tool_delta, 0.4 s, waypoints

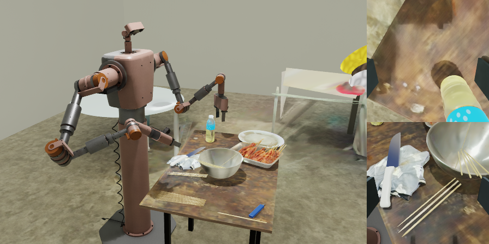R -52 680 1557, 65 55 52, 63 -2 -77, 78. L 256 751 2144, 2 100 3, 36 3 -93, 78. Camera 890, 0 34 94, 100 0 0

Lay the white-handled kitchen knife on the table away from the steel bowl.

R530488514515498492500 L500500500500500500500
